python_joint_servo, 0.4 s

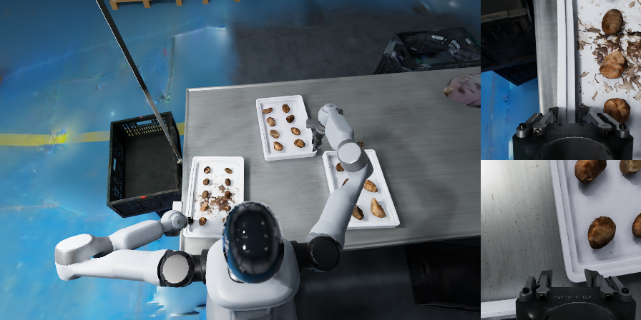R joints -150 -57 76 40 39 -4 -67, 637 -430 116, 6 3 -100, 99 -16 6, 48. L joints 151 7 -70 -131 -112 19 -46, 313 285 35, 34 -4 -94, -11 -99 0, 27. Camera -146 28 1374, 51 -3 -86, -9 -100 -2
right.servo_j([-2.619, -0.999, 1.329, 0.695, 0.683, -0.070, -1.163])
right.gripper.move(0.048)
left.servo_j([2.638, 0.120, -1.230, -2.283, -1.956, 0.327, -0.801])
left.gripper.move(0.027)

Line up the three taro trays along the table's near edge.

right.servo_j([-2.595, -0.890, 1.331, 0.743, 0.719, -0.138, -1.160])
right.gripper.move(0.049)
left.servo_j([2.638, 0.162, -1.256, -2.278, -2.004, 0.311, -0.835])
left.gripper.move(0.018)
